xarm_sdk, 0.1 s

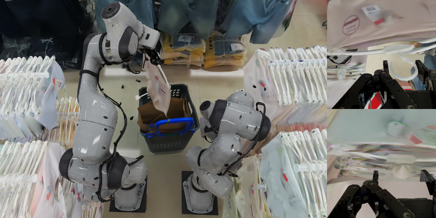R 312 -381 622, -11 -51 -86, 99 3 -14, 69. L 414 35 1214, 25 -39 -89, 94 34 11, 47. Camera -260 -13 1983, 48 2 -88, 3 -100 -1
right.set_servo_cartesian([312.3, -381.5, 621.7, -170.7, 29.9, 96.5])
right.set_gripper_position(668)
left.set_servo_cartesian([413.9, 34.9, 1213.6, 172.8, 26.5, 106.5])
left.set_gripper_position(456)

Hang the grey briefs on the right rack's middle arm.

right.set_servo_cartesian([313.4, -382.5, 614.7, -170.6, 30.4, 96.4])
right.set_gripper_position(661)
left.set_servo_cartesian([414.0, 34.8, 1213.5, 172.9, 26.5, 106.5])
left.set_gripper_position(167)
